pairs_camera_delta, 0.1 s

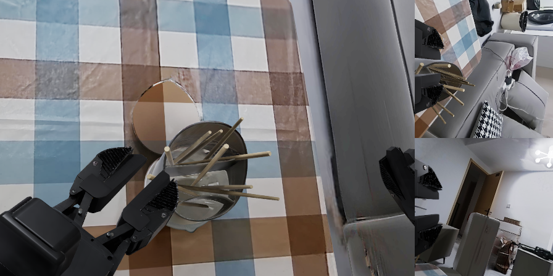R 197 22 467, -55 -83 -12, -15 -5 99, 23. L -64 38 503, 47 -52 72, 81 58 -11, 21. Camera 709, 30 -27 -92

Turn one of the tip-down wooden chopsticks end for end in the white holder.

R: position x=-2 y=-4 z=-4 rotation rx=-0.2 ry=-1.9 rz=+0.5 grip=-1 | L: position x=+1 y=-3 z=+1 rotation rx=+0.1 ry=+0.3 rz=+0.9 grip=-1
